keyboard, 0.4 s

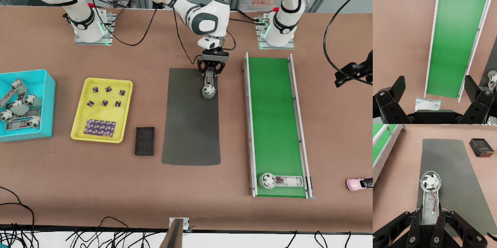R 122 999 590, -7 85 -52, -100 -5 6, 43. L 491 574 326, 5 100 4, -99 6 -11, 89. Camera 1039, 1 95 32, 100 -1 0

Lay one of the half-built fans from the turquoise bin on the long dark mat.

R> r1 w1 x40
